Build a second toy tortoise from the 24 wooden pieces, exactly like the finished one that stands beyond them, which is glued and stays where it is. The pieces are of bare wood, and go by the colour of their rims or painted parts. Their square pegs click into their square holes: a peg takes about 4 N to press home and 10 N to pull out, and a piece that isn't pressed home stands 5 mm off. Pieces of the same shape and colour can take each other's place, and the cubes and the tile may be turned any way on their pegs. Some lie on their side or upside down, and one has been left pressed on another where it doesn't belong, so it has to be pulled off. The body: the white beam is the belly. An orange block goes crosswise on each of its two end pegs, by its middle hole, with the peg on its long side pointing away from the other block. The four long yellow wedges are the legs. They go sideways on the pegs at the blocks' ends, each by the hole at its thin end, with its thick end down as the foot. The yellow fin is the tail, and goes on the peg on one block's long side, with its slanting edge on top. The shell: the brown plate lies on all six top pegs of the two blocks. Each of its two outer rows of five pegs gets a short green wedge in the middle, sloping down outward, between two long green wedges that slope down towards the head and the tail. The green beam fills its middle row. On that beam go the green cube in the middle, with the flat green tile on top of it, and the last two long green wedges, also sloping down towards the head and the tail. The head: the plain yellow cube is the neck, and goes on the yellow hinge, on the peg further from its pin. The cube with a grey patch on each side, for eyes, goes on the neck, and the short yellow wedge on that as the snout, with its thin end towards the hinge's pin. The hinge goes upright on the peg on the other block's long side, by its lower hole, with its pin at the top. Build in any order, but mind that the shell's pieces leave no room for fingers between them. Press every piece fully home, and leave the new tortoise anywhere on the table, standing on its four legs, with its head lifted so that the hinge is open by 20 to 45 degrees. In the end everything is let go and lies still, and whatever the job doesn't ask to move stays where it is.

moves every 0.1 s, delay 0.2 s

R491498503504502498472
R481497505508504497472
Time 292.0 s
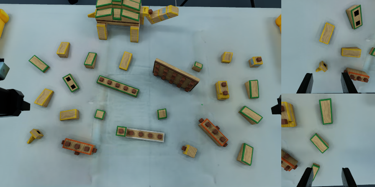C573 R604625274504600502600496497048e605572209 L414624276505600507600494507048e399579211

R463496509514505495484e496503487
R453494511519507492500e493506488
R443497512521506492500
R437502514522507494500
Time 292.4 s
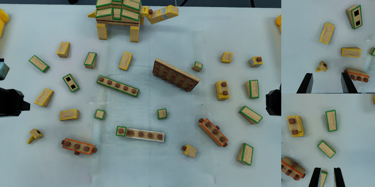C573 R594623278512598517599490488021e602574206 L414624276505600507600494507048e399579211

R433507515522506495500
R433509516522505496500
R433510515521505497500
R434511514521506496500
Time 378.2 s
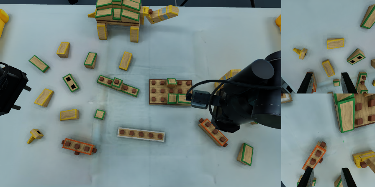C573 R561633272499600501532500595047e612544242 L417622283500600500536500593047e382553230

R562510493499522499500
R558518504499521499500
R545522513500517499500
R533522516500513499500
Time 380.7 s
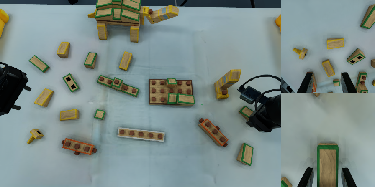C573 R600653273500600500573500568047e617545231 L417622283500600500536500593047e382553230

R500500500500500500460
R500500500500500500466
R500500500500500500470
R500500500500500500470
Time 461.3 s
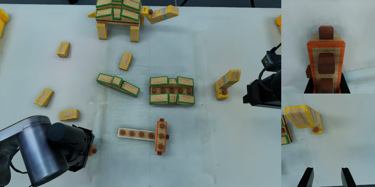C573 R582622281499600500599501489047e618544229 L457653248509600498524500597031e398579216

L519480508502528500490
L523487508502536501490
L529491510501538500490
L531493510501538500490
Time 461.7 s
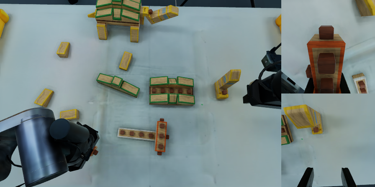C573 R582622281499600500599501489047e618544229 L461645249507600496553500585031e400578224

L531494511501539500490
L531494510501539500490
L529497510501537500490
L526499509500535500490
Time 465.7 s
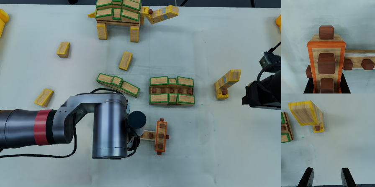C573 R581622280500600500600500491047e618544229 L485651255499600491599500489032e422578253

R443490487501468500500 L497470505
R439500486501467500500 L492465508
R436509484500468501500 L475464514502500500500
R437514485501470501500 L460466519
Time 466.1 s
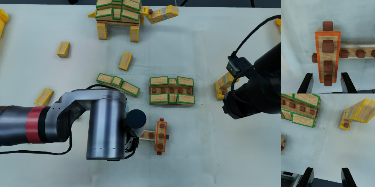C573 R561618275501600499594500533047e612550237 L484643255499600491599500489047e419576255

R437516483500470501500 L447472523503499500500e450460501
R437516483500470501500 L444475525504499500500e448455494
R440521485500470500500e451517530 L440479526503499501500
R441525485500470500500e449513528 L440482525503499500500
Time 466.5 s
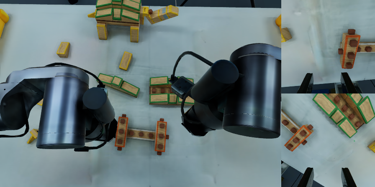C573 R536623268500600499571501571047e597563248 L468630262500600493599499489047e405564255

R448530487501472500500 L438484524
R453534488501474500500 L438484524502499501500
R464532490500478500500 L440489525503498501500
R470527492500482500500 L442493523503498501500
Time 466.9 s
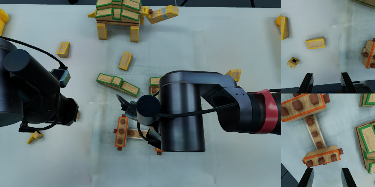C573 R513635262500600499536501593047e578570257 L444623272501600496599499488047e387546248

R481519496501488499500 L451499518e488480481
R486513497501492500500 L459502515502499501500e493489486
R493506500500496500500 L473503509
R498502501 L480502507
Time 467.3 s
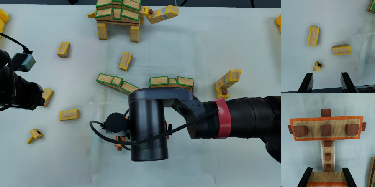C573 R502644259500600499513501599047e567573258 L424621281500600499599500488047e380534241

R500500502 L491501504
R500500502 L497499502
R500500502
R500500502
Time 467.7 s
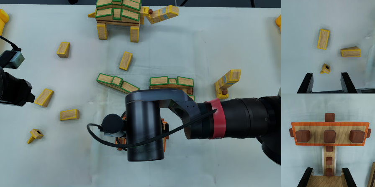C573 R501645259500600499511501599047e565574258 L417622283500600500599500489047e379532239

hold
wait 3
R500508501
R500515501501501500500
R500521499
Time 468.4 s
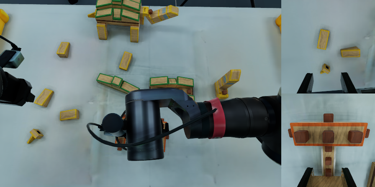C573 R501646259500600499511501599047e565574258 L417622283500600500599500489047e379532239

R500522498
R500518498
R500514498
R500508498
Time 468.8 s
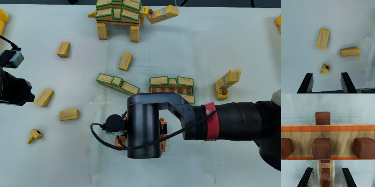C573 R501652260500600500512500599047e564575256 L417622283500600500599500489047e379532239

R500503498
R500500498
hold
hold
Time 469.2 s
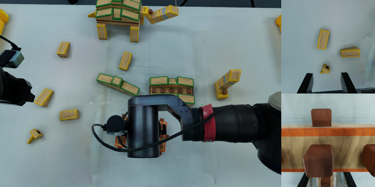C573 R501656260500600500512500599047e563576255 L417622283500600500599500489047e379532239

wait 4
R500501500500500500460
R500500500500500500460
R500500500500500500466
R500500500500500500470
R500500500500500500470
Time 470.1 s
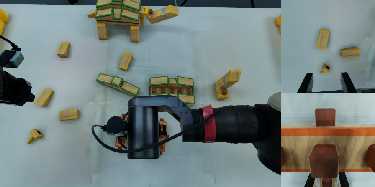C573 R501656260500600500512500599031e563577255 L417622283500600500599500489047e379532239

R500500500500500500469
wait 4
R499492500 L499501498500494499500
R499483500 L499502496501488499500
R499472502 L497504491501479498500
R500467502 L496504489501472497500
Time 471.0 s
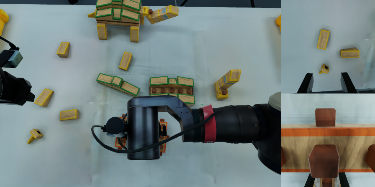C573 R501654259501600500512500599031e564576256 L417622283501600500600499495047e379531238

R499466502 L494506486501466497500
R499468502 L495507484501464497500
R499476502 L494510481500464496500
R499484502 L494512481499464495500
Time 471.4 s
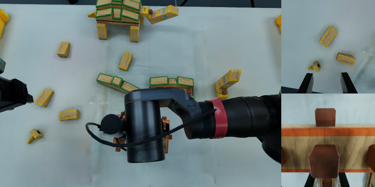C573 R501643259501600500512500599031e565573258 L416623280504600504594495532047e377528235

R499492501 L493514480498464495500
R499496502 L494515480498464494500
Re499491508 L493516478498464494500
Re499490509 L493516478498464495500
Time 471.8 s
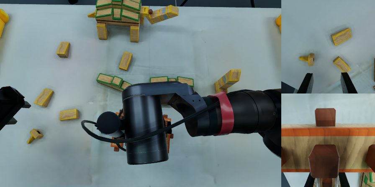C573 R501636259500600500512500599031e566571261 L414628273510599508558488581047e376524231

R500499502 L493516478498464495500
L494516478498464494500
L494517478497464493500
L495517479497464493500e497509484
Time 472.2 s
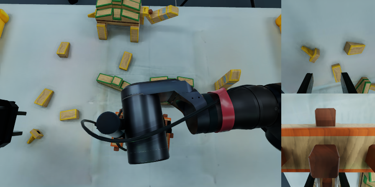C573 R501636260500600500512500599031e565569263 L412634266513598513505487599047e375523227

Re499492507 L495517482497466493500e497513482
Re499491507 L495518481496467492500
L495515485497473493500
L497512489498478494500
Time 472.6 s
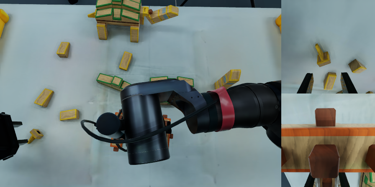C573 R501636259500600500512500599031e565568263 L410640259516597516454493589047e374526222

L498509492498485496500
L498507494499490498500
L499504498500494499500
L500502498
